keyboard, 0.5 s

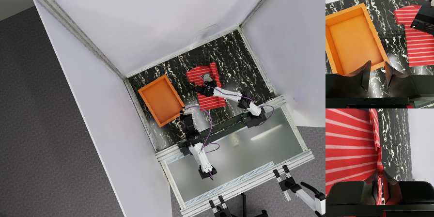R 429 1276 316, 39 50 77, 70 -71 11, 12. L 146 1127 63, -13 54 83, 99 0 15, 33. Camera 1354, -1 100 7, 100 1 0

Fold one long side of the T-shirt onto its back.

R> a1 x12
